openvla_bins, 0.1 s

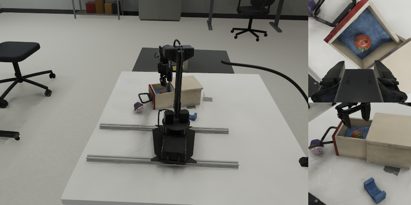R 63 -103 1293, 10 85 51, 48 -49 72, 50. Camera 725, 0 -85 -52

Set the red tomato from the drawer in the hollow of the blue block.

123 128 134 127 128 128 255
